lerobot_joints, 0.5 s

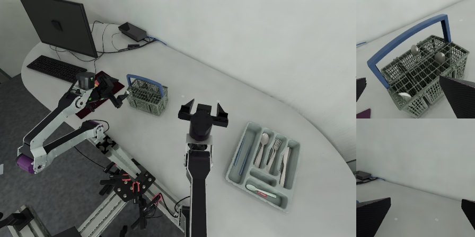R joints 34 61 52 -1 9 0, 331 -109 349, 89 40 -21, 42 -91 3, 89. L joints 15 31 29 -29 13 33, 243 318 220, 87 -1 -49, -21 -91 -35, 88. Camera -6 -250 816, 41 33 -85, 62 -78 -1
{"right_j1.pos": 33.8, "right_j2.pos": 61.3, "right_j3.pos": 51.5, "right_j4.pos": -1.4, "right_j5.pos": 9.2, "right_j6.pos": 0.3, "right_grip.pos": 100, "left_j1.pos": 14.9, "left_j2.pos": 31.0, "left_j3.pos": 29.3, "left_j4.pos": -29.1, "left_j5.pos": 13.0, "left_j6.pos": 32.7, "left_grip.pos": 99}

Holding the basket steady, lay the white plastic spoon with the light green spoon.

{"right_j1.pos": 40.3, "right_j2.pos": 72.8, "right_j3.pos": 60.7, "right_j4.pos": -1.2, "right_j5.pos": 10.4, "right_j6.pos": 0.8, "right_grip.pos": 100, "left_j1.pos": 19.4, "left_j2.pos": 39.4, "left_j3.pos": 37.2, "left_j4.pos": -36.8, "left_j5.pos": 17.3, "left_j6.pos": 42.2, "left_grip.pos": 99}
